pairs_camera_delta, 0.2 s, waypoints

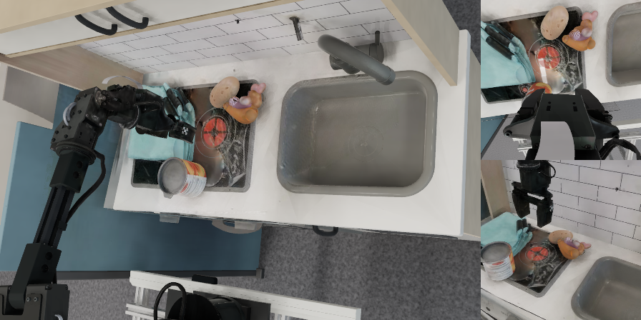R -102 -43 798, 56 19 80, 80 14 -59, 42. Camera 770, -56 -17 -81

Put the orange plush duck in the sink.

position x=+31 y=-19 z=+4 rotation rx=+2.5 ry=+1.2 rz=+3.9 grip=-2
